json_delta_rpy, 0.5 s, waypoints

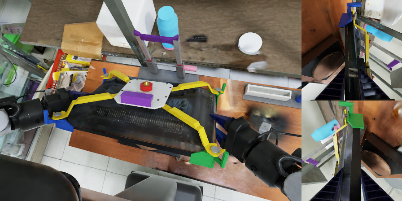R 290 -216 202, 56 65 -52, -67 -2 -74, 38. L 306 203 207, 54 -59 -60, 69 -9 72, 27. Camera 179 -173 854, 22 23 -95, 18 -96 -20

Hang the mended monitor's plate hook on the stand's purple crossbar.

{"right": {"position": {"x": 39.4, "y": -3.3, "z": 56.8}, "rotation": {"roll": 1.6, "pitch": 31.5, "yaw": -0.7}, "grip": 0.00}, "left": {"position": {"x": 51.0, "y": -6.5, "z": 54.5}, "rotation": {"roll": 1.3, "pitch": 31.5, "yaw": -1.4}, "grip": 0.00}}
